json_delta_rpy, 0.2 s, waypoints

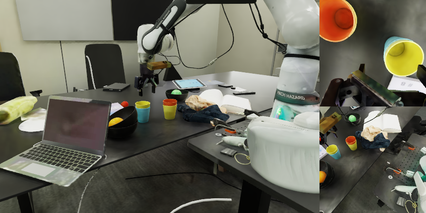R 603 253 145, 3 -1 -100, -21 98 -1, 88. Camera -333 775 418, 80 -51 -30, -54 -84 0

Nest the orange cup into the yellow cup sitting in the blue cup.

{"arm": {"position": {"x": -34.1, "y": -54.3, "z": 16.5}, "rotation": {"roll": 0.3, "pitch": 1.7, "yaw": 1.4}, "grip": 1.00}}
